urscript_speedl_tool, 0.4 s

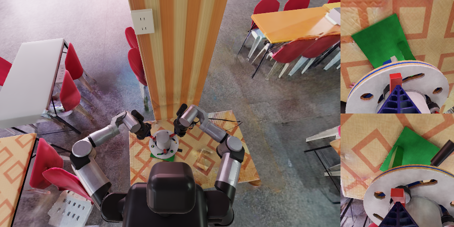R 16 1015 398, -22 97 4, 32 11 -94, 0. L -165 1032 391, 23 97 10, 55 -22 81, 0. Camera 1314, -2 88 48, 100 2 0

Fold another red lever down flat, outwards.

speedl(in_tool([0.011, 0.002, 0.012, 0.00, 0.00, 0.00]), a=5) # right
rq_move(255) # right
speedl(in_tool([0.000, 0.000, 0.000, 0.00, 0.00, 0.00]), a=5) # left
rq_move(255) # left
